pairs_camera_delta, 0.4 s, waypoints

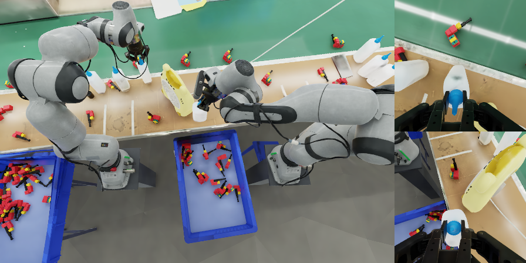R 14 -136 989, -42 22 88, 18 -93 32, 28. L -325 -405 1167, -3 33 94, 90 -39 16, 27. Camera 1179, 0 -32 -95

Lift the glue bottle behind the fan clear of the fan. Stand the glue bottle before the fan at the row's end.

R: position x=+3 y=-32 z=-82 rotation rx=+0.0 ry=+0.7 rz=+1.2 grip=-28 | L: position x=-41 y=+24 z=-16 rotation rx=+0.9 ry=+6.1 rz=+12.3 grip=-27
